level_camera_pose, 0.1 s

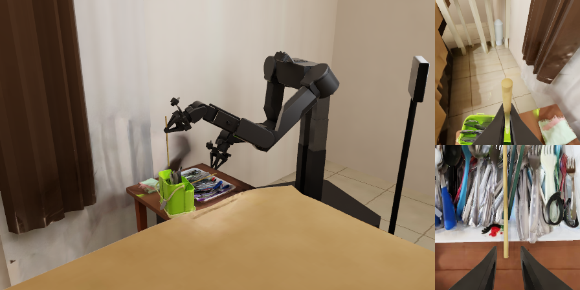R -16 798 1865, -39 85 -35, -65 1 76, 27. L -213 518 1601, -81 45 -39, -44 -2 90, 5. Camera 868, 0 34 94, 100 0 0
R496699716461585465435501576027 L447630650419545461456498590005

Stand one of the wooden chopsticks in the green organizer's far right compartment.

R497702716462586466434500575028 L444630650420544460455501590000
